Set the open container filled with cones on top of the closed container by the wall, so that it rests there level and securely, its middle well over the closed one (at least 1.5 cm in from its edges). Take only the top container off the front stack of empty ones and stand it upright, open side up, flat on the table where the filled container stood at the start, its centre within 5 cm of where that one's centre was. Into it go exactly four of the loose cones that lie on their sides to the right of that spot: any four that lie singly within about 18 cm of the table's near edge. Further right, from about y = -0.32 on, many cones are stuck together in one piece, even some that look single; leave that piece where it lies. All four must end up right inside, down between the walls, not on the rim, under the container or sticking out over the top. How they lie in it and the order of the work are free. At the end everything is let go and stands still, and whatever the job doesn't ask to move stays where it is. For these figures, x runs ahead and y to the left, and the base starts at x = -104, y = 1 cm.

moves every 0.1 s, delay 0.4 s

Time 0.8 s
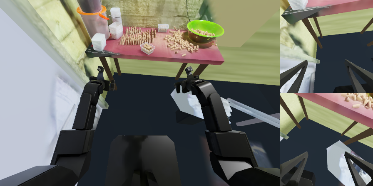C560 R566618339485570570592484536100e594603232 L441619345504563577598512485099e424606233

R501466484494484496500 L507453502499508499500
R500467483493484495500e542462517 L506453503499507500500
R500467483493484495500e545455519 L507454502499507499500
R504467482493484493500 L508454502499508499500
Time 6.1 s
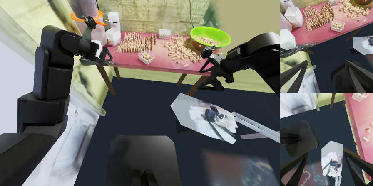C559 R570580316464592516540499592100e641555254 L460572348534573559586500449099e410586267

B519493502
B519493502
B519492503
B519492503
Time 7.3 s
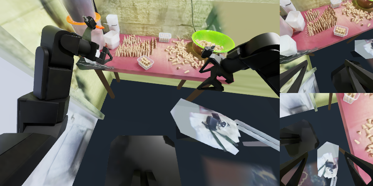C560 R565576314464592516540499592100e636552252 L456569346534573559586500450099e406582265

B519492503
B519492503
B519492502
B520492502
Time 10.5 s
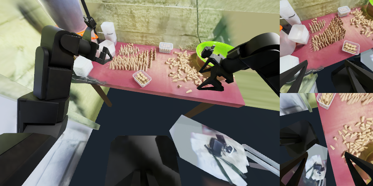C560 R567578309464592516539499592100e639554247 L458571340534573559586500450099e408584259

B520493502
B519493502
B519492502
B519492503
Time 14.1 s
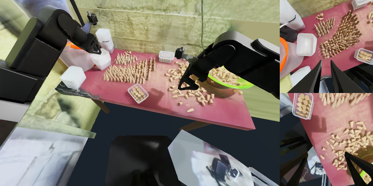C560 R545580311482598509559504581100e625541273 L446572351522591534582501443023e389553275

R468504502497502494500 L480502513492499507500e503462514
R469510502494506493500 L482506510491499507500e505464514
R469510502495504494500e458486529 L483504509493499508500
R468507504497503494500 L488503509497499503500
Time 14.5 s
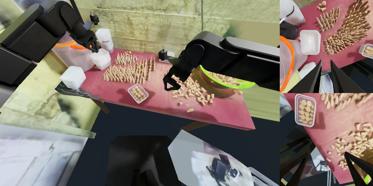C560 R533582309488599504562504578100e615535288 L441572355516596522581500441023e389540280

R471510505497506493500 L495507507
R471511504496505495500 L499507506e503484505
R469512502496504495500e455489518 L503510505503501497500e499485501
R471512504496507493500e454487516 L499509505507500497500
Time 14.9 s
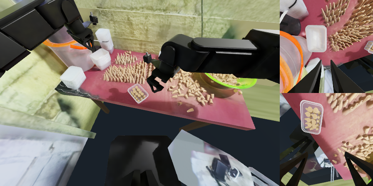C560 R521585309496600498567504574100e599531300 L434573359508599513581501441023e390528285

R474508507498504493500 L496509502506499496500
R475508503497503496500 L499514499504500497500
R482509503497505496500e470491507 L504517498502501498500e498500498
R483509502497504496500e470487506 L504515498501501498500e500497500
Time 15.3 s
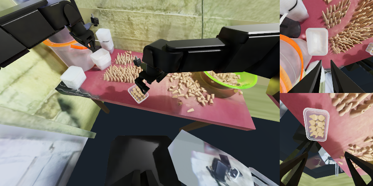C560 R510591309505599491574502567100e582529307 L435575363513597518581500441023e390525285

R488503506501502496500 L502510497
R490501506500503498500 L502503502
R491503504499502498500 L504503504
R490503502e481484502 L504506504
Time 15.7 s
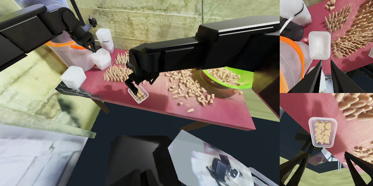C560 R502595308510598485576502565100e570527310 L435581363516596523581500441023e389525284

R490503501499502499500e481480502 L504507503
R496498507502501497500 L507509504
R495498506 L510510504
R497501502 L510511504e508499508
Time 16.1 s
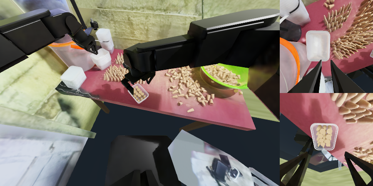C560 R499595309511598484578502562100e565524311 L435582363517596524581500441023e389525284

R496500501e492487500 L507510501e506498506
R497500500e492487500 L505506500
R498496505 L506497503
R497497504 L506496504
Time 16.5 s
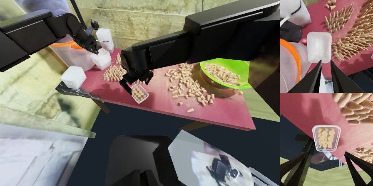C560 R497596310512598484579500562099e561520312 L436583365517595525581501442023e390525285

R497498503 L506498503
R497499502 L506498503
R498499502 L506498502
R499499501 L504498501
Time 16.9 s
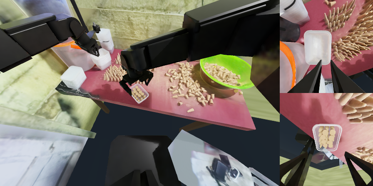C560 R498596309513598482579500561099e559517312 L436586364516596523581501442023e391525286

R500499502
hold
hold
hold
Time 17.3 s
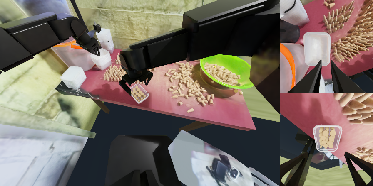C560 R497596309513598482579500561099e559517312 L437585365516596523581501441023e391525286

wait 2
R500505501 L506504503501501500500
R501510501 L511509505
R501516501500502500500 L511511505500502500500
R502522499e495508500 L506513502
R502518497e494503500 L498512500
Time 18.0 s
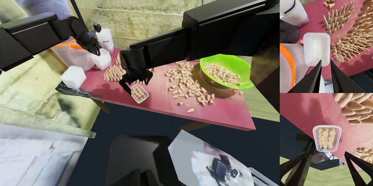C560 R497596310513598483579500561099e558517312 L438585365517596524581500441023e392525287

R503513496498501498500 L498512499
R501512497 L499513499
R502511496 L500513498
R502512495 L499513498
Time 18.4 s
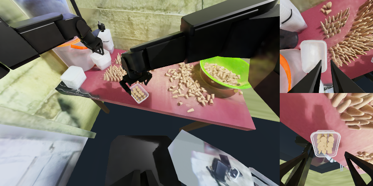C560 R497602312512598485580499560099e558519312 L442586368519595525580501439023e394526289

R501512495 L498513497
R501513495 L499514497
R501512494 L499514497
R501511495 L500515497
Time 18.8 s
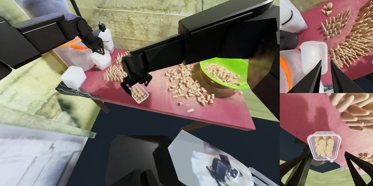C560 R497604312512598486580499560099e557520312 L442586369518595526580501440023e395526290

R501511496e496503500 L499516497
R501509496e496502500 L499516496
R502505495 L498515495
R501502496 L497513495
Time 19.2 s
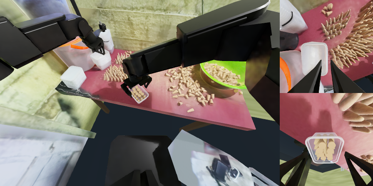C560 R497607312512598485580500560099e556522312 L443587370518595526580501440023e396526290

R501502496 L497512495
R501502496 L498512495
R501502497 L498510496
R501502498 L499505498
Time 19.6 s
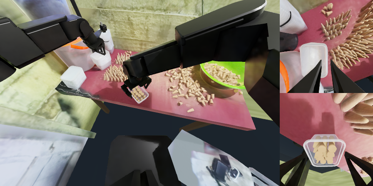C560 R497609312512598486580499560099e555522312 L443588370518595526580501440023e396527291

R500501498
R500501498
hold
hold
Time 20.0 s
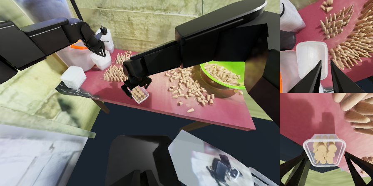C560 R497609312512598485580499560099e555522312 L443591369518595524580501440023e396528291

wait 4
R500500499500499500495 L500499500500500500495
R500500500500500500495 L500499500500500500495
R500499500500500500495 L500499500500500500495
R500499500500500500495 L500499500500500500495
R500499500500500500495 L500499500500500500495
R500499500500500500495 L501499500500500500495
R500499500500500500495 L501499500500500500495
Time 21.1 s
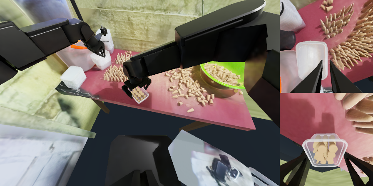C560 R497609311512598484580500560094e555523312 L443591369517596524580501440018e396528291

R500499500500500500495 L501499500500500500495
R499499500500500500495 L501499500500500500495
R499499500500500500495 L501499500500500500495
R500499500500500500495
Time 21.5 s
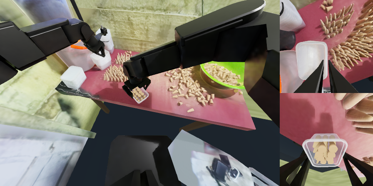C560 R497609311512598484580500560086e555523312 L443591369517596524580501440010e396528291

R500499500500500500495
R500500501500500500495
R501500501500500500495
R501499501500500500495 L500499501500500500508
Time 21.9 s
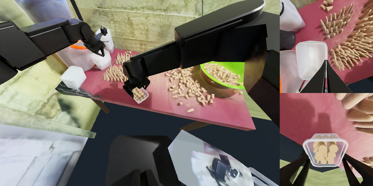C560 R497609311512598484580500560078e555523312 L443591369517596524580501440001e396528291

R500499501500500500508
hold
hold
hold
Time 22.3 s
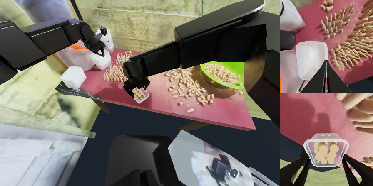C560 R497609311512598484580500560077e555523312 L443591369517596524580501440001e397528291

hold
R500494501 L500495500
R501488500 L500490500
R501478501 L500484500
R500470502 L499476501
R498465501 L501470502
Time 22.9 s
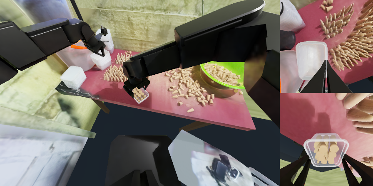C560 R497609311513598484580500560077e555522312 L443591369517596524580501440001e397528291

R499465499 L501467502
R501469500 L502471499
R502474501 L503475497
R503485501 L499483497
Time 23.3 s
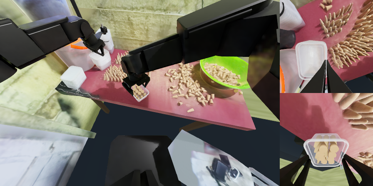C560 R497602311513598483580499560077e555517312 L443588368516596522580500440001e397527291

R503493501 L496488499
R504497500 L491491501
R504497500 L491491501
R503498501 L491491501
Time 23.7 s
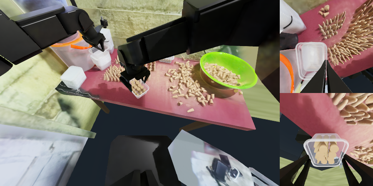C560 R496591311513598484579499561077e556510311 L447581368517596522579500439001e396524291

R501498501 L491491501
L494493501
L498496500
hold
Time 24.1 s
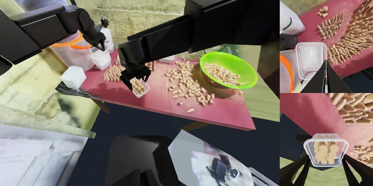C560 R497591311513598484580500561077e557510311 L446580367517596522579500439001e396524291

hold
hold
hold
hold
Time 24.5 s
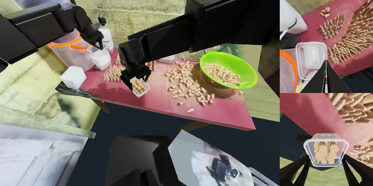C560 R497591311513598484580500561077e557509311 L445579368517596523580501439001e395523290

hold
hold
R501499502500498500500
R502499504500497500500
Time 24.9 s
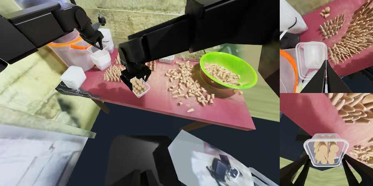C560 R497591311513598484580500561077e557509311 L445578368517596524580501440001e395523290

R506499510501493500500
R509500515501490500500
R514500523502487499500e501480497
R516499528502485499500e501478497 Le501492501
R519496532502485497500 Le501491501
R518498531502484498500 L497501500
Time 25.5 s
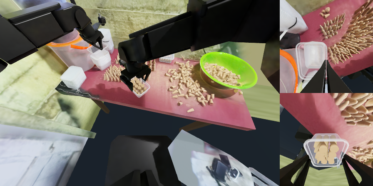C560 R497590311513598484572502570077e558507311 L445578368517596524580501440001e395522290

R518500531502484499500 L499503499
R518499531502484499500 L500504499
R518498532502484499500 L500503499
R518498532502484499500 L500503499
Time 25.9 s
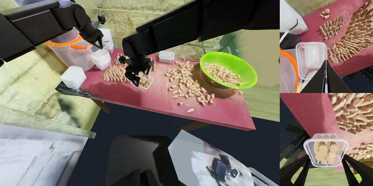C560 R502589320517598488551502586077e560501310 L445577368518595524580501440001e395521290

R518497532503484499500 L500502499
R518497532503485498500
R518497532502485499500 Le501492501
R517498533502484499500 Le501492501
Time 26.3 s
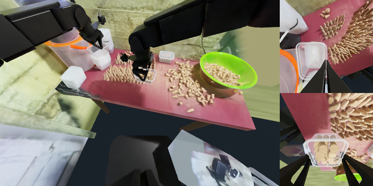C560 R507588327518598492528503596077e562500309 L445578368517596524580501440001e395521290

R519498533502484499500 L498497501
R519498532502484499500 L500494503
R518499531502485499500 L507495496
R517499530502485499500 L512496489
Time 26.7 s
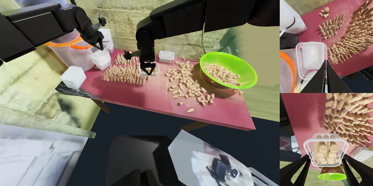C560 R513586338520598498497502600077e564499309 L445580367517596522580500440001e395520290

R514499528502485499500e501514503 L522498479
R510500524501486499500e500516503 L528499473
R504503516499491501500 L526501475499504499500
R507502516500492500500 L527503474499504499500
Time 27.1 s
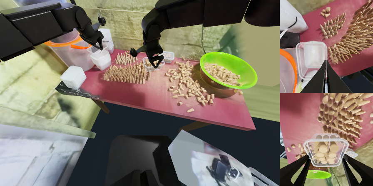C560 R520584348520598505470501595077e564500309 L446578366516596524581501441001e395519290

R507500517501490500500 L526505472
R505502516500490501500 L530507467499503500500
R500503509499494501500 L522509475498504500500
R497503509499494501500 L522512474497504500500
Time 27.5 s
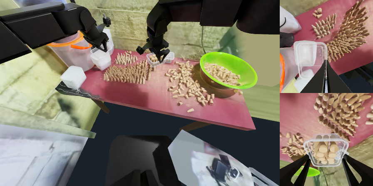C560 R524583355519598509455501589077e565504310 L453576359517595525580501440001e394519289

R499502511499489500500e493505501 L525514472e506503505
R498502512499489502500e491500501 L534516465498504500500
R498501506500491499500 L526514473497504501500
R496497506500490499500 L530513474498505500500
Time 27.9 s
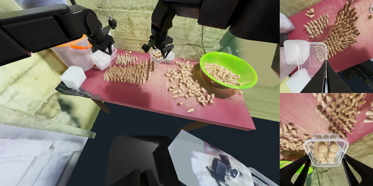C560 R529582361519597513442501581077e566507310 L461575351517595526581501441001e394519289

R499498510500487499500 L530516472498503500500
R505498513501486497500e479474497 L536520463497505500500
R503498508501490496500e482480498 L529517471497505500500
R507498509502490494500 L529515472497505500500
